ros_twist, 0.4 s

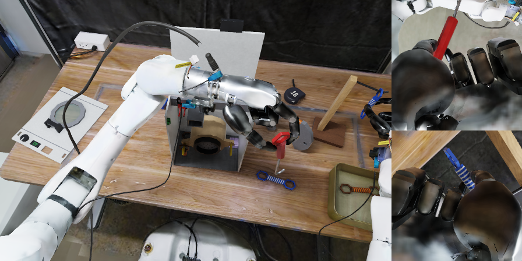R 649 -480 203, 85 49 -17, -50 86 0, 13, tips 7 -146 239, 6 -167 239, 13 -140 144, 30 -147 140, 45 -146 123. L 319 -134 433, -64 -56 -53, 49 -82 29, 16, tips -37 146 236, -38 171 235, -17 145 148, 0 152 138, 18 158 127. Camera 38 -11 887, 54 7 -84, 14 -99 0

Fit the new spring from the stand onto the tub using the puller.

right_twist: {linear: {x: -0.005, y: -0.015, z: 0.040}, angular: {x: 0.00, y: 0.00, z: 0.00}}
right_gripper: {position: 0.002}
right_thumb: {thumb_x: 0.000, thumb_y: 0.000, thumb_z: 0.000}
right_index: {index_x: 0.000, index_y: 0.000, index_z: 0.000}
right_middle: {middle_x: 0.000, middle_y: 0.000, middle_z: 0.000}
right_ring: {ring_x: 0.000, ring_y: 0.000, ring_z: 0.000}
right_little: {little_x: 0.000, little_y: 0.000, little_z: 0.000}
left_twist: {linear: {x: 0.000, y: 0.000, z: 0.000}, angular: {x: 0.00, y: 0.00, z: 0.00}}
left_gripper: {position: 0.000}
left_thumb: {thumb_x: 0.000, thumb_y: 0.000, thumb_z: 0.000}
left_index: {index_x: 0.000, index_y: 0.000, index_z: 0.000}
left_middle: {middle_x: 0.000, middle_y: 0.000, middle_z: 0.000}
left_ring: {ring_x: 0.000, ring_y: 0.000, ring_z: 0.000}
left_little: {little_x: 0.000, little_y: 0.000, little_z: 0.000}
